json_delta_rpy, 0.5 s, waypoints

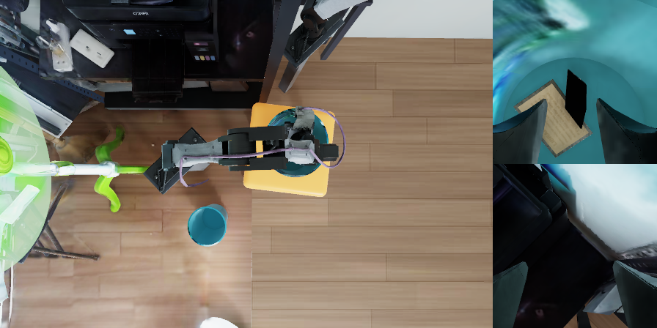R 271 -253 853, 83 1 -56, 1 -100 1, 87. L -209 -53 453, 49 -44 -75, -69 -73 -2, 51. Camera -178 173 1404, 1 -2 -100, -69 -72 1

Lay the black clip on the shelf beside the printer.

{"right": {"position": {"x": 0.0, "y": 0.0, "z": 0.1}, "rotation": {"roll": 0.0, "pitch": -0.1, "yaw": 0.0}}, "left": {"position": {"x": -10.4, "y": 1.1, "z": -1.1}, "rotation": {"roll": -0.1, "pitch": 1.7, "yaw": -0.3}, "grip": 0.58}}
